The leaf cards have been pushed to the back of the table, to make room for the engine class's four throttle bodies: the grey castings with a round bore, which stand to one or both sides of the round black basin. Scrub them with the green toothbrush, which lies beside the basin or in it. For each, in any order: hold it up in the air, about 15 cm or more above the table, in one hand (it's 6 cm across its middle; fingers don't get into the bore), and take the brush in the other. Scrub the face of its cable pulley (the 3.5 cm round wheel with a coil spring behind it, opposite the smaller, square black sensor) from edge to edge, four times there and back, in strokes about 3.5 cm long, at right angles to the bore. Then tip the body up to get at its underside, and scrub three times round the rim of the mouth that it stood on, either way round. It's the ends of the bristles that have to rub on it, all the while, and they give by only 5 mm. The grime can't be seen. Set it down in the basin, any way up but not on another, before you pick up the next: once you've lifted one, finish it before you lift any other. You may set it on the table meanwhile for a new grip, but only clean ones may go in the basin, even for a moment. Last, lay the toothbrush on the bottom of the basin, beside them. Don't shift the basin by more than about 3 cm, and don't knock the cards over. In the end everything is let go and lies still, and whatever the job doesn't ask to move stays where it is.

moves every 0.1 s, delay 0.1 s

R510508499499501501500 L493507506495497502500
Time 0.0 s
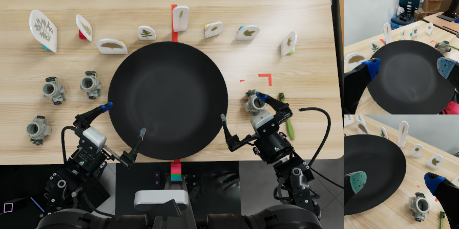C583 R540663279455538581585490552095e567628184 L472654270560523577579497439094e432627180

R521517497498503502500 L488513512490493503500
R537529494496505502500 L478520521485489506500
R545534493495506502500 L471527526480487508500e491513524
R551538493494508502500e516496512 L467528529478485509500
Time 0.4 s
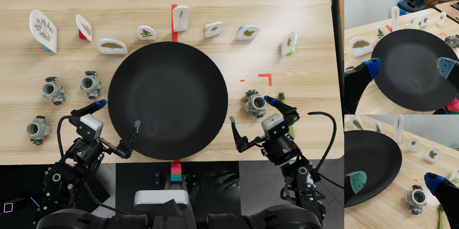C583 R551672277458539582588495547095e569628186 L463663277546545577588490453094e431630186

R551537493494508502500e518497516 L467528528477485509500
R549539491492508501468 L469528527477486508491
R546537491492510501468 L468527528477485508491
R543535492492511500460 L469525527476485508486
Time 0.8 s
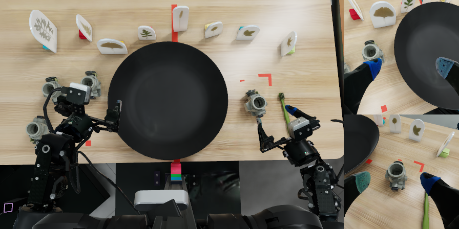C583 R572686275468545584593500536065e574628192 L448676287522575562597489479086e428636202

R541533492492512499466e507504517 L469524526476485508490
R537531494491512498480e506504517 L470522525478486508495
R534531494490511497494 L472522522479486508500
R524523497493509498500 L481517516484489506500
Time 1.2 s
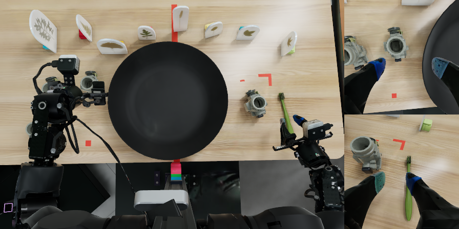C583 R587698273483555582598500520033e575631197 L435685296502593536600497503077e428638222

R517517498495507499500 L488511512488493504500
R506510498498504500500 L495506505494497501500
R501504499 L500502502
R499502499 L501502500
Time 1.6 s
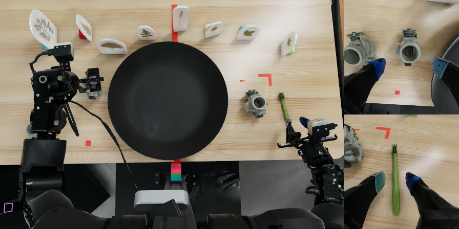C583 R591702273489558581599500514032e574633200 L431687299498596526600500510077e430637231

L502502500
L502501500
L502501500
hold
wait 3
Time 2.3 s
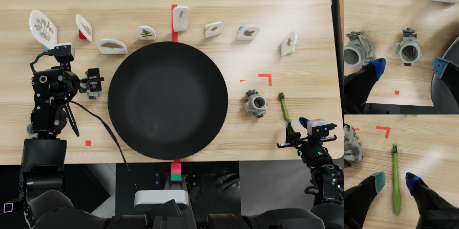C583 R591702273489558581599500514032e574633202 L432687299498597526600500510077e431638232

hold
R498507500499496500500 L502510503
R496514501499493500500 L503521505499500501500
R498517501499496500500 L502528502
R501517501 L500527502
R500515499 L498523500
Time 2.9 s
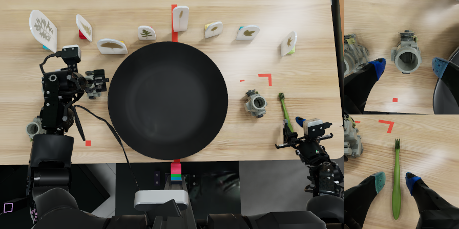C583 R590708273484558580598500519032e573636207 L433697300497597526600500510077e434639234

R500512499 L499518499
R501508500 L498512500
R500507500 L498510500
R500504500500499500468 L498505501500500500460
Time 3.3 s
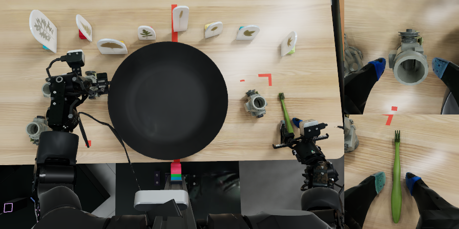C583 R590712273485558580598500519032e572638212 L433704300497597525600500510077e436640235

R500502499500499500468 L499501501500500500460
R500501499499500500483 L499499501501500500460
R500501499499500500487 L500499502501500500460
R500501499499500500487 L499499501501500500460
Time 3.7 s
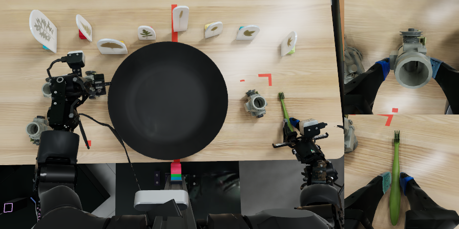C583 R590712274484558580598500520013e572638214 L432704300497597525600501510059e436640235

R500501498500500500487 L499499501501500500460
hold
hold
hold
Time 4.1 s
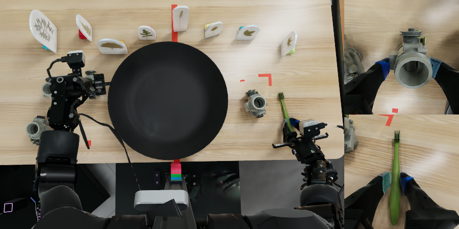C583 R590712273484558580598500520013e572638212 L432704300497597525600501510059e436640235

hold
R500489499 L501488501
R500477500 L501477500
R499466500 L498465503
R502459503502499500490 L495460505
